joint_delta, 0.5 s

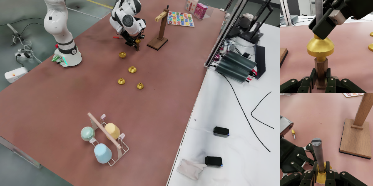R joints 33 10 3 -137 79 143 -129, 378 -123 126, -9 69 -72, 99 14 1, 19. L joints -61 53 -16 -101 119 115 -149, 370 -119 33, 90 -29 -32, -30 -95 1, 25. Camera 848 -1136 859, -22 56 -80, 89 45 7

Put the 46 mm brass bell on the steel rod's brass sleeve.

R500521502506522507474481 L500500500500500500500475
